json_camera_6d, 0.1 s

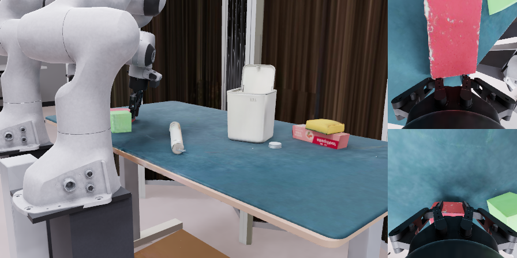R -246 -61 1560, -18 95 24, -8 23 -97, 53. L -493 -64 1589, 0 99 -16, -7 -16 -99, 40. Camera 324, 0 -97 -22
{"right": {"position": [-0.246, -0.061, 1.560], "rotation": [0.981, 0.192, -0.038, -0.082, 0.231, -0.969], "gripper": 0.053}, "left": {"position": [-0.493, -0.064, 1.589], "rotation": [0.997, -0.015, -0.070, -0.071, -0.155, -0.985], "gripper": 0.040}}

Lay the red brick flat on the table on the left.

{"right": {"position": [-0.272, -0.051, 1.569], "rotation": [0.976, 0.217, -0.024, -0.074, 0.223, -0.972], "gripper": 0.053}, "left": {"position": [-0.473, -0.058, 1.591], "rotation": [0.997, -0.037, -0.070, -0.075, -0.158, -0.985], "gripper": 0.041}}
